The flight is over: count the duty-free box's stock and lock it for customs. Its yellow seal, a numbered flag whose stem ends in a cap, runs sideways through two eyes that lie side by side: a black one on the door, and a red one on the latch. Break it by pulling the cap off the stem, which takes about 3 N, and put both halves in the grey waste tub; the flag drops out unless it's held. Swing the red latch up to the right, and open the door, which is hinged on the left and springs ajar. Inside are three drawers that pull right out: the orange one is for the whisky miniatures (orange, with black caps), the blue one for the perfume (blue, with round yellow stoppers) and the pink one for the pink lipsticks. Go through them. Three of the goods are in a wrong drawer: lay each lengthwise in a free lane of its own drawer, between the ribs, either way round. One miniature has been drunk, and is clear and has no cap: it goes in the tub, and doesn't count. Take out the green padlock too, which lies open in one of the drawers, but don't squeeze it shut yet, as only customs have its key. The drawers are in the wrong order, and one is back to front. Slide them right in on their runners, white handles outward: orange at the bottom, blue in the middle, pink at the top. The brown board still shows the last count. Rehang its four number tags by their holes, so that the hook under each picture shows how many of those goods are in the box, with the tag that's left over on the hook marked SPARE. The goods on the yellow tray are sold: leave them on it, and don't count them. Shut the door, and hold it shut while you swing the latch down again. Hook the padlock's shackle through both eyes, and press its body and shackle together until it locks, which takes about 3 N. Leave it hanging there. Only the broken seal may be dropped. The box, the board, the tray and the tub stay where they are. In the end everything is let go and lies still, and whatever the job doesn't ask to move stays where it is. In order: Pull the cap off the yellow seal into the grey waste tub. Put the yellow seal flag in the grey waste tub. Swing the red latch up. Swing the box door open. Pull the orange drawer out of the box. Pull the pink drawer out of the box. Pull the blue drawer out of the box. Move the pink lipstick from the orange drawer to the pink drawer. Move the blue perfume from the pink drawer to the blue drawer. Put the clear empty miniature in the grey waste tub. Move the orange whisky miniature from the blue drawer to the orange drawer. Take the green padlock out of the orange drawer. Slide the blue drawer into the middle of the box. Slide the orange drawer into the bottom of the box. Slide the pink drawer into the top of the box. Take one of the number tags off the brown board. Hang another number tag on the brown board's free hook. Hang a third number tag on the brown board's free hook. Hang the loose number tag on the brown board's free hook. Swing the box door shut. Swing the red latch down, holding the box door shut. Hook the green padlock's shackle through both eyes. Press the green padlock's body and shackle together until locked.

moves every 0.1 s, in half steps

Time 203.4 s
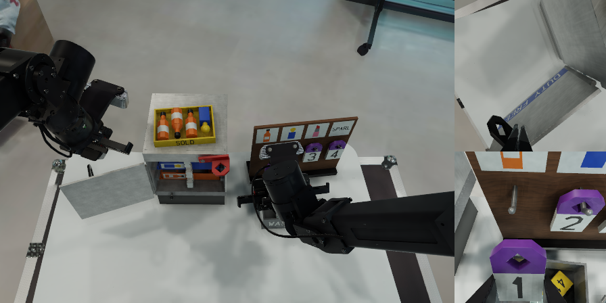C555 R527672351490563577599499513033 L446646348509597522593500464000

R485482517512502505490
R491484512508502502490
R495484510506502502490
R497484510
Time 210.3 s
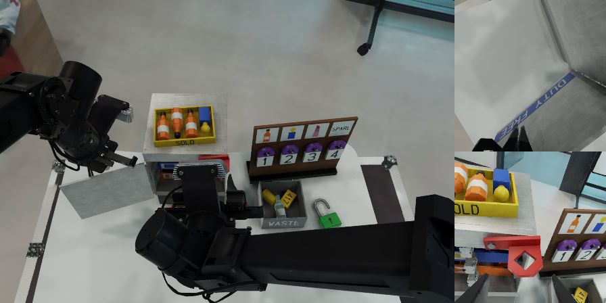C555 R499645336513530595598483492045 L446656348509597522593500463000

R504498500
hold
hold
hold
L507500490502502500500
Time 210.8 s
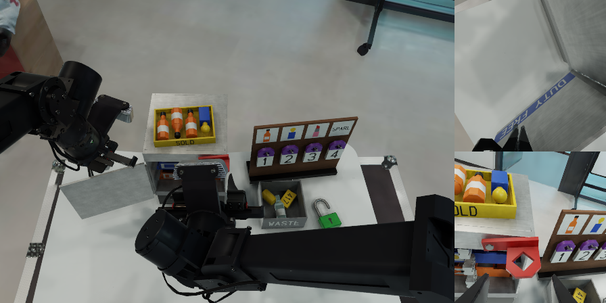C555 R499645336513529595598482492045 L446656348509597522593500463000

L513500479504504498500
L524496465510510495500
L534496458517518491500
L544496456523526485500
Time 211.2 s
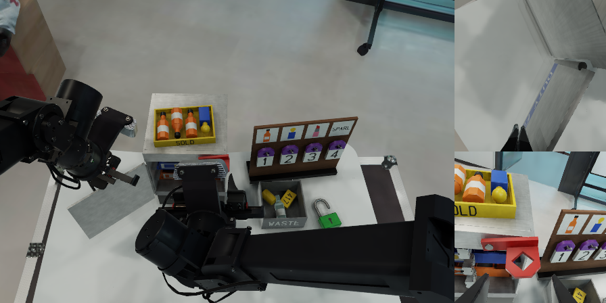C555 R499645336513529595598482492045 L450656340514595529590500456000

L550496463529530482500
L549496475535528478500
L547494483537524476500
L546494492537522474500
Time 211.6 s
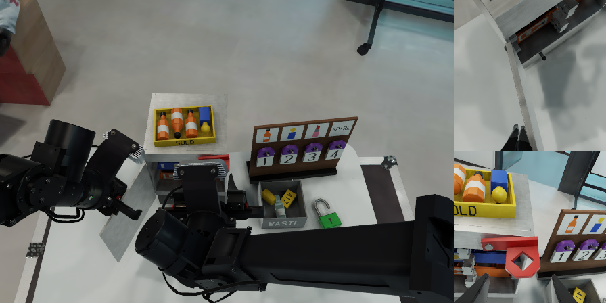C555 R499645336513530595598482492045 L457657334531584544582500442000

L550492497538520472500
L552494501538518470500
L552496501536518470500
L550502501532516472500
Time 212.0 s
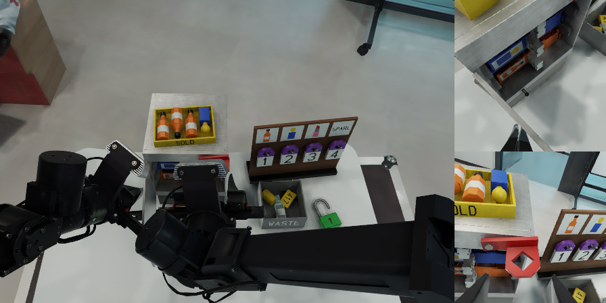C555 R499645336513530595598482492045 L464656335547567558577502436000

L548508497525516473500
R497502510500498502500 L544508504523514475500
R495504522500496504500 L541494518527512473500
R496508534 L539492522527510475500
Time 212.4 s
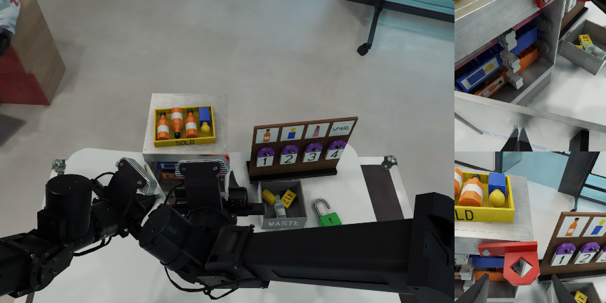C555 R500645339513529595598484491045 L472661334561550562571501429000

R496512540 L539492522525510475500
R500516534498498500500 L539498526521510477500
R502516528498498498500 L536502530519510479500
R499512516 L530502534515510485500
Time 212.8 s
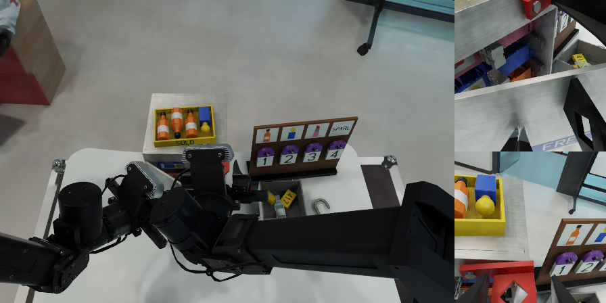C555 R501647345515529595598483490045 L478664339569536562567500425000

R494506506 L524500535511508489500
R490504501 L516498533506506492500
R490504501 L510500529504504494500
R490504499500496502482 L506498530504502496500
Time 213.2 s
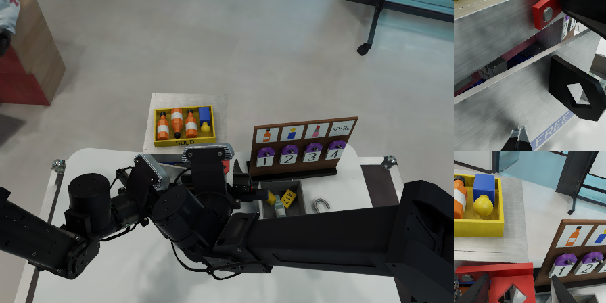C555 R501647346514529595598483491042 L481666345573532560564500423000

R490504499500496502482 L504498532
R496502500500498500490 L503496522
R502500500500500498495 L501496510
R500502500500500498495 L500496504
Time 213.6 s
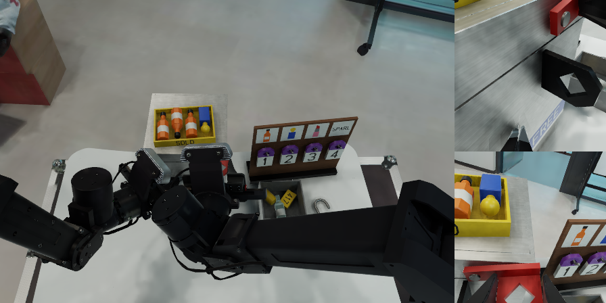C555 R500647346513529595598484492033 L481666347573531560563500423000

R500502500500500498495 L500496504
R502500500500500500505 L500496504
L500496504
L500496504
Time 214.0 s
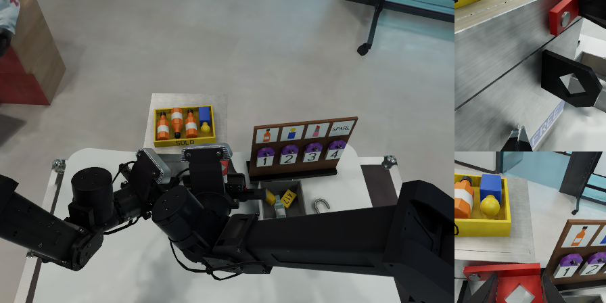C555 R500647346513529595598484492033 L481666347574531560563500423000

L500496504
L500496504
L500496504
L500498504
L500498504
L498498504
R494504500499498520500 L498498504
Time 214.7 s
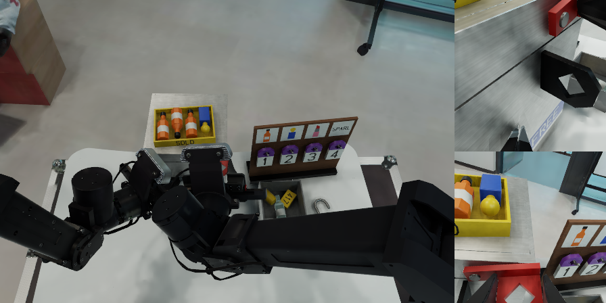C555 R500648346512529595599485492033 L481666347574531560563500422000

R490510499500498540500 L498498504
R488512501499498556500
R486512501501498562500
R484512501500496566500
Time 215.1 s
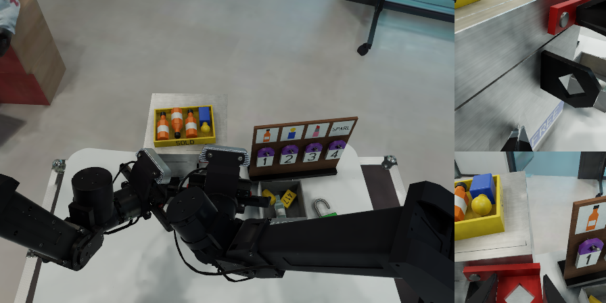C555 R500650346504531595599510492033 L481666347574531560563500422000

R484510501500496566500
R482508501501496564500
R482506501501496564500
R480504501503498564500
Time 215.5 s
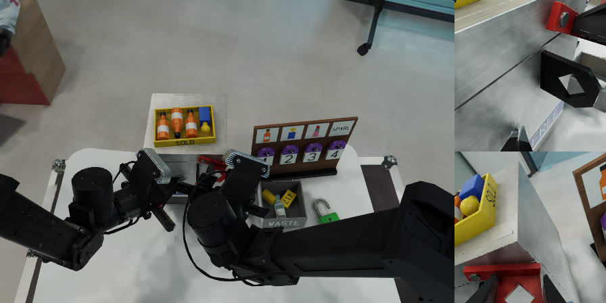C555 R499653346491530595586550493033 L481666347574531560563500422000

R480502501503498564500
R480500501502498566500
R478498501502498566500
R478496501502498566500
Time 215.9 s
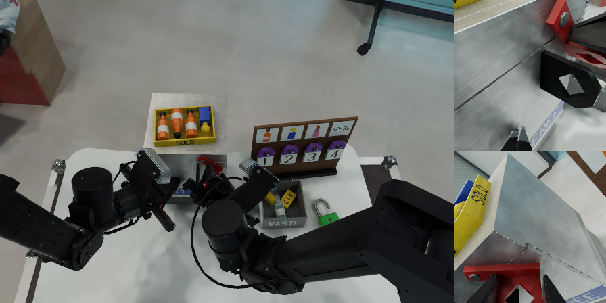C555 R497655346482525595566575493033 L481666347574531560563500422000

R478494501502498566500
R478492501502498566500
R480492499502498566500
R480492499501498562500
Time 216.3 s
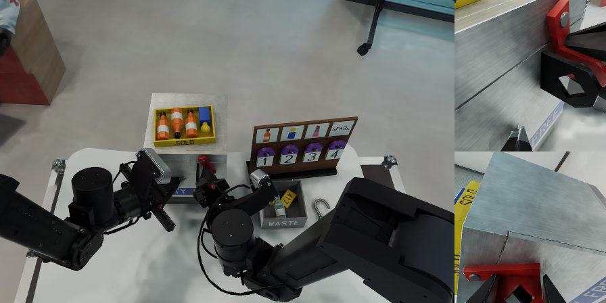C555 R494657346473515595531595493033 L481666347574531560563500422000

R482490499501500558500
R484490499501500552500
R486490499501500548500
R488494499500500540500
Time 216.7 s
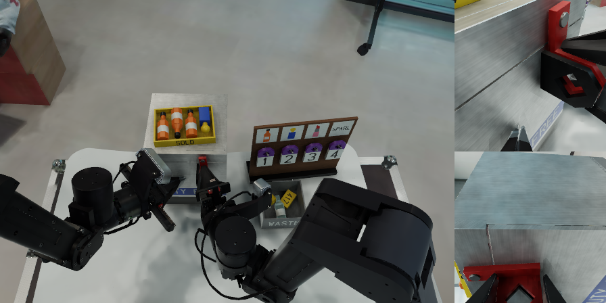C555 R492657346471508595504600493033 L481666347574531560563500422000

R490498499500500534500
R492498500501500522500
R496498500499500512500
R496498500500500508514
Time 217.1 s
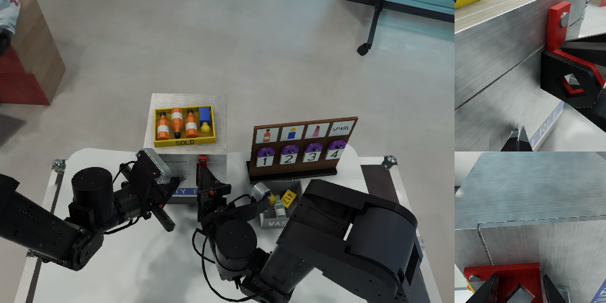C555 R491657346471505595495600493035 L481666347574531560563500422000

R496498500500500508514
R494498500500498504509
R494494500
R496494500
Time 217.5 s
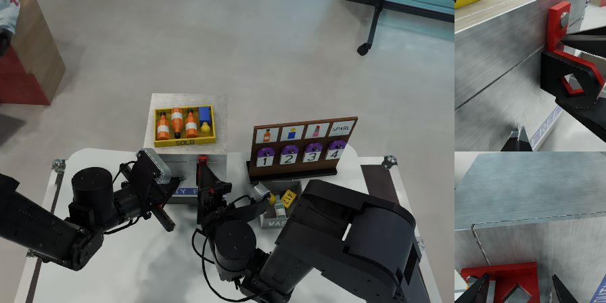C555 R491657346470505595493599493046 L481666347574531560563500422000

R496496500
R498496500
R498496500
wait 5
R507500486500502494500 L488494491
R515502473499502488500 L479490481498500498500
R518510465497498478500 L477488481491494489514
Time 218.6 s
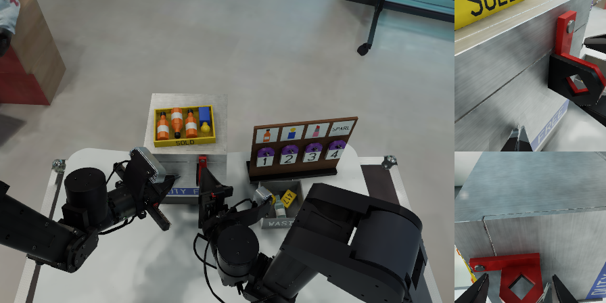C555 R492657343470506595496600493046 L478664347573529562565500424002

R520516467498494470500 L483494479479492481505
R535534480495488448500 L491498479462484468500
R551546491492484427500 L495500482450478457500
R568556500489478413505 L503504478441478447506
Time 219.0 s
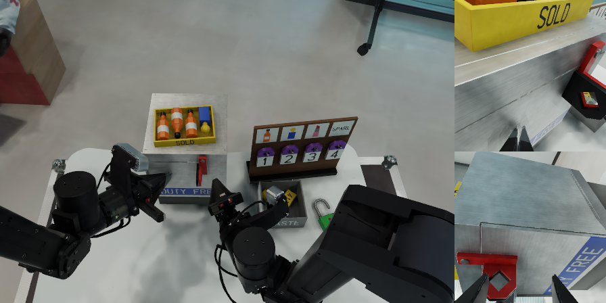C555 R500661339467520592529595490047 L475661347569527567573471437001

R580564500485474407505 L505506480435476440507
R587564491483468413505 L505506478433476436507
R591560483480466421500 L505504478433476436505
R591556475480464429500 L505504476433478434500
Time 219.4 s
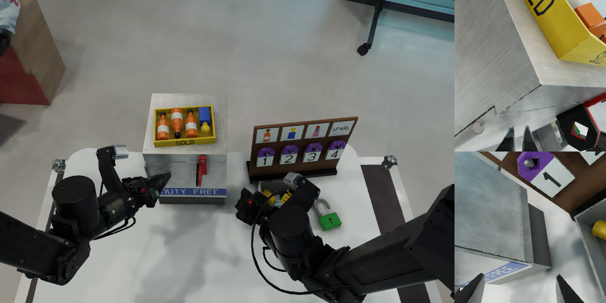C555 R518670339467546582573568491052 L474660347566525571561426470006

R594552471478462433500 L505506476433480434500
R594550467475462437500 L507506476436480432500
R594548467475462441500 L509508474436482432500
R594548467475462445505 L511510473441484437500
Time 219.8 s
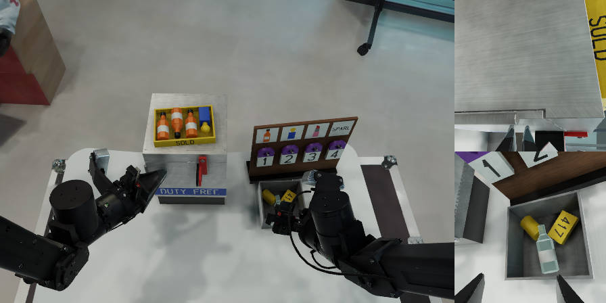C555 R536676335471568568593537502054 L473658346562523575525404509006

R592546471473462446505 L513512473445488443500
R585544481473462450500 L515514473456496460500
R583540486472462454500 L515516473465502472500
R572538494472466462500 L515520473477506487500
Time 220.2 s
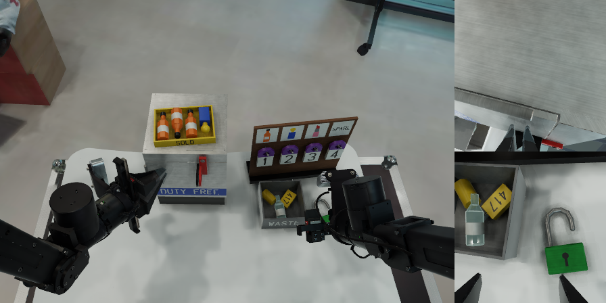C555 R553683334481584551598511518057 L473657346561522576499404528006

R562536497474468469500 L513524473484508495500
R544528502481478477500 L513524473488510499500
R532520504487486483500 L513520475490512501500
R516512501492492492500 L515520475492512502500
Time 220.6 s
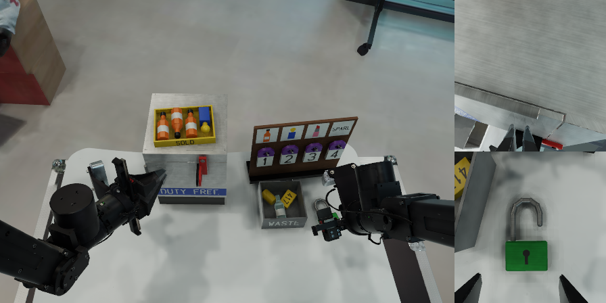C555 R561686336487590541596501529057 L473658345561523576498405531006

R508508494494496496500 L515520475492512502500
R502506492494498498500 L511516481492510502500
R502506492 L507512488494506502500
R500506494 L504506492
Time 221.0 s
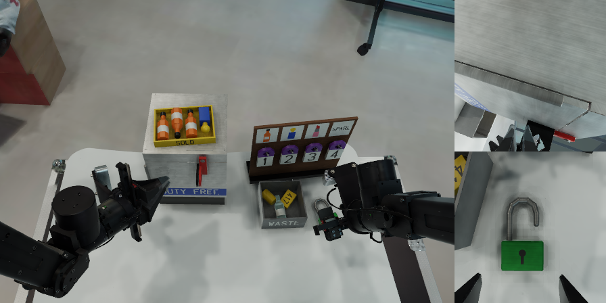C555 R561686336487591540596500529057 L474660343564526572500406534006

R500506492 L502500496
R500504494
hold
hold
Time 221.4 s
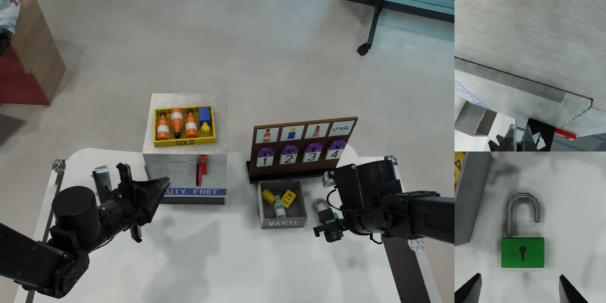C555 R561687335488591539596500530057 L474660343564526572500406534006

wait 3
R499510512504500500500
R497520524
R494532528
R492538528
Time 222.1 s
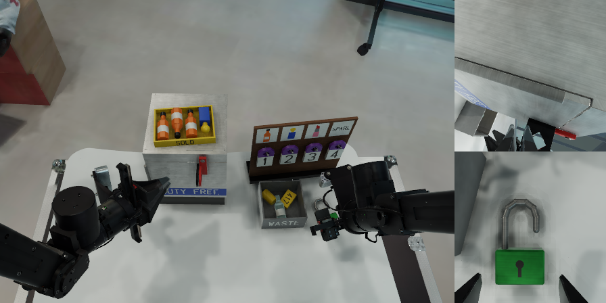C555 R561692338488591539595500530057 L474660343564526572500406534006

R493536520
R493530514502500500500
R496516508
R498504504
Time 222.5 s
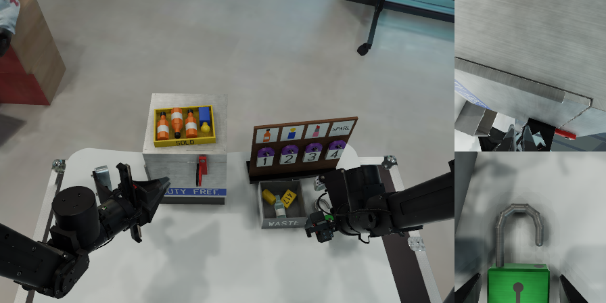C555 R560698339488592538595500530057 L474660343564526572500406534006

R498498504
hold
R500498502500502500460
R500500502500502500460
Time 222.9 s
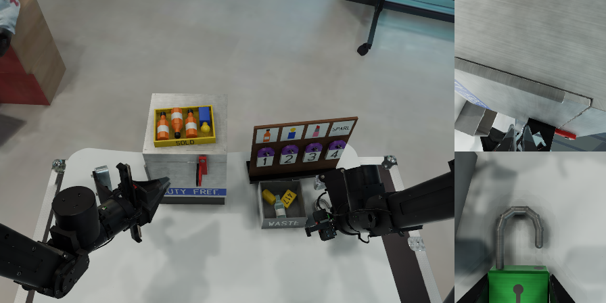C555 R560698339488591539595500530042 L474660343564526572500406534006

R500500502500500500460
R500500500500500500460
R500500500500500500460
R498500500500500500460
hold
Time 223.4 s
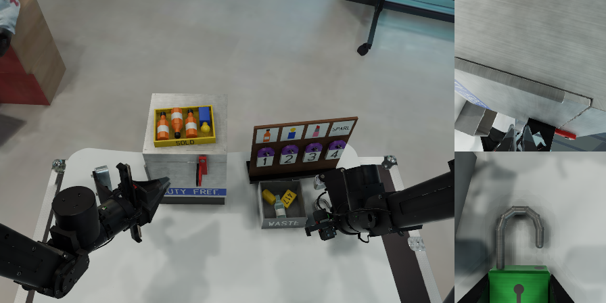C555 R560697340488591539595500530042 L474660343564526572500406534006

hold
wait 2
R500486496
R500472492496498500490
R498448502508492498490
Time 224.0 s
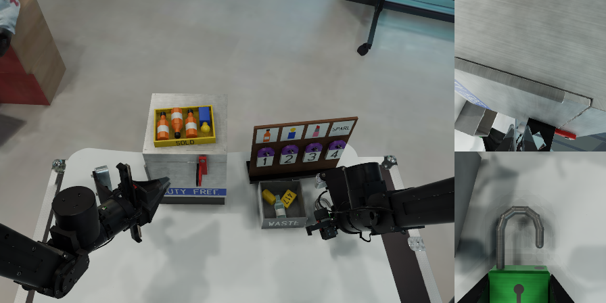C555 R560694339488591539595499530042 L474660343564526572500406534006

R495430514518486497490
R481432517528478492490
R469442510533472488490
R442448497541460480490
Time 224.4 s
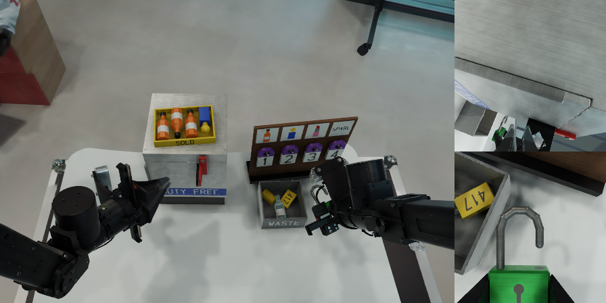C555 R555683340486584552589488544042 L474660343564526572500406534006

R422442494550452473490
R407442487554446471490
R403444485554446471490
R401448483552446471490
